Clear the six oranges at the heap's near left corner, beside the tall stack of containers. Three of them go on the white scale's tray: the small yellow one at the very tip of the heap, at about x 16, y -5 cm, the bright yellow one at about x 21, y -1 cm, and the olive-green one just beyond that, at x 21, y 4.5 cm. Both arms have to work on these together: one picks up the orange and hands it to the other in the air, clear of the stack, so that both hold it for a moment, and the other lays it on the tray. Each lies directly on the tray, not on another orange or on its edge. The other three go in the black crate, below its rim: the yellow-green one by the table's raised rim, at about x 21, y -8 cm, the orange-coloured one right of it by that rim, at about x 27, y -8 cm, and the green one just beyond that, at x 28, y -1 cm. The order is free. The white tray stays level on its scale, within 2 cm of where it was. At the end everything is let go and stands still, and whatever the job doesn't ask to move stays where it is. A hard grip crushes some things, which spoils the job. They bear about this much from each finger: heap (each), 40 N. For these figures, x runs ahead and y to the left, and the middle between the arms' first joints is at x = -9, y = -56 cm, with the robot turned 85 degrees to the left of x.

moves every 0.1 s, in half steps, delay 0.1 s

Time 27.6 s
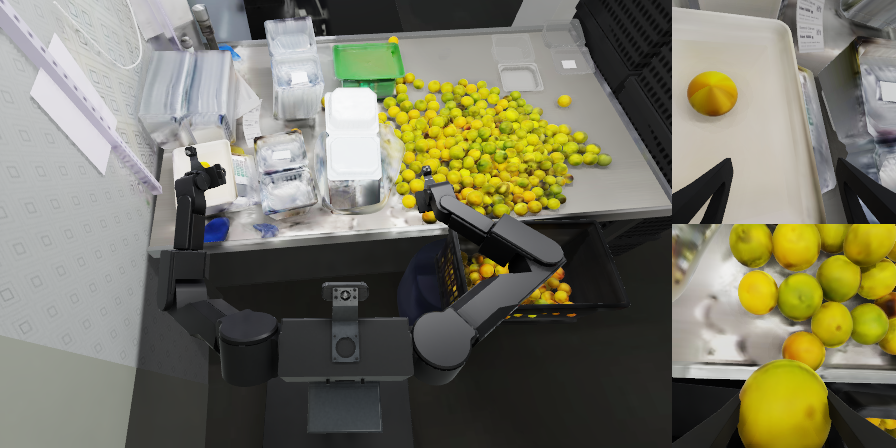C563 R584766401504595532597489520045e632706330 L405757425515566573595469509071e390751317

R619488419494484500500 L614474424520518455500e537584444
R616490422496484501500 L618484434520520452500e557594452
R616492422494484503500 L623494437517522449500
R625494422494486500500 L608498441516518451500
R632496423494490500500 L601492446517516452500
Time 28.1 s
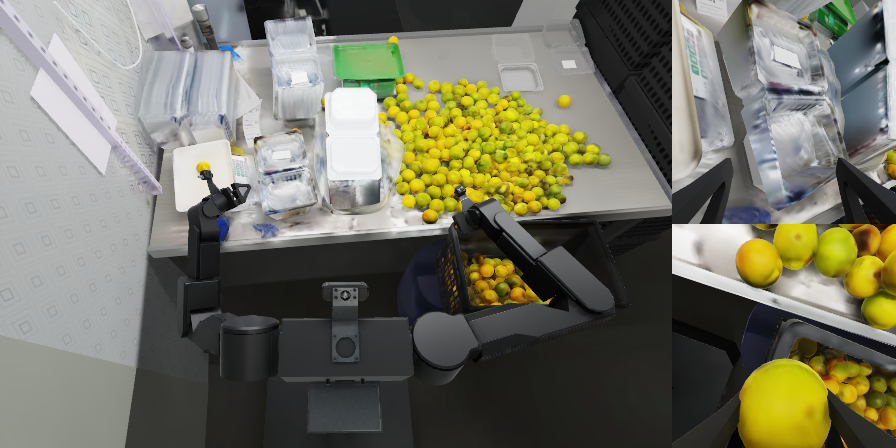C563 R612764380495597525590494544045e646699300 L433754408552540575571431487071e402771303

R631508422493490499500 L598498448516516451500
R629520423492490500500 L599502450516516451500
R622552424490488499500 L592506454514516452500
R621578426489488497500 L592506454513518451500
R601606431486490497500 L587506460513514451500
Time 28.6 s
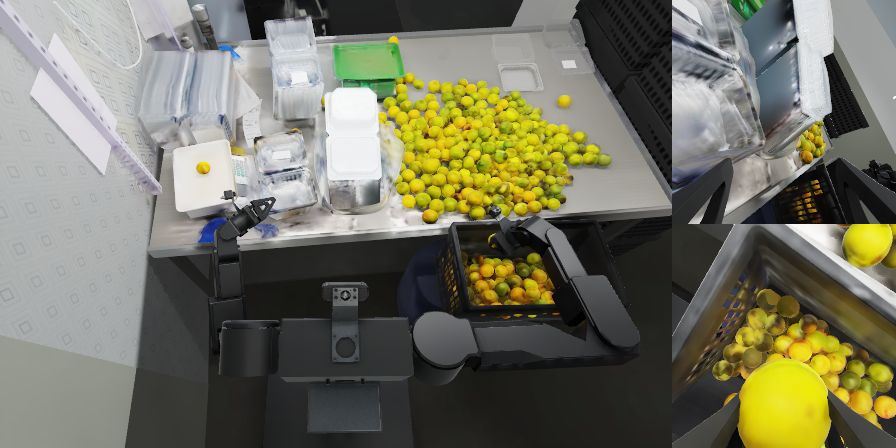C563 R636770364487597521579498561045e648696285 L457754397573502568532411467071e422786293

R585618444487494496500 L585514461512514449500e612544463
R555608457487496496500 L585522464509516449500
R528592472489496497500 L582524469506516449500
R510552485493494499500 L567524474503514460500
R511524483493498496500 L558524479500512469500
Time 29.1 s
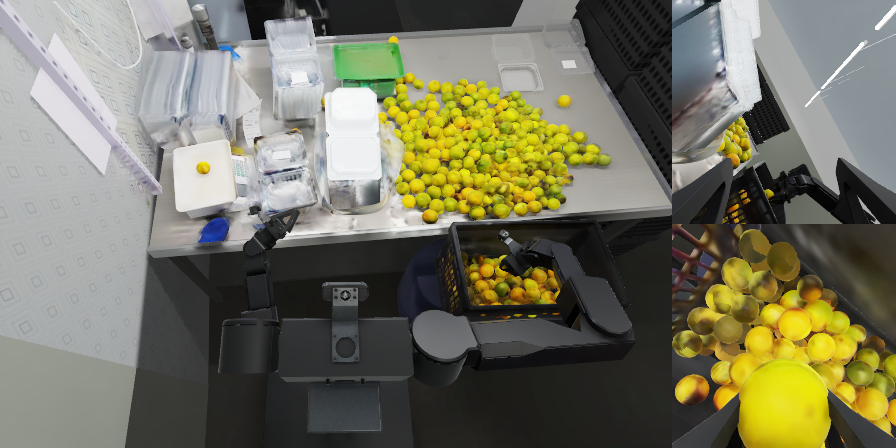C563 R647791358486598516576500565045e648698290 L477754389574463556490411455071e443794287

R511508486 L531516489499506482500
R509508486 L514514494496502493500
R507508484 L503506497e494500494
R506508486 L501506496e492500494
R503506489 L503506494
